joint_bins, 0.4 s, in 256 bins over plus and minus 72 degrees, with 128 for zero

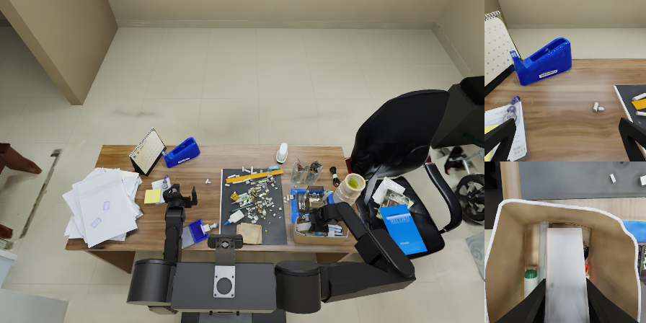R joints -25 67 42 -93 -34 66 36, 307 -356 80, 2 30 -95, 100 -2 2, 35. L joints -1 -5 2 113 6 0 -42, 450 232 165, 94 -1 -33, -1 -100 0, 99. Camera -108 -45 1263, 54 0 -84, 1 -100 0

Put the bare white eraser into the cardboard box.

128 128 127 128 127 128 129 55 128 128 128 128 128 128 128 252
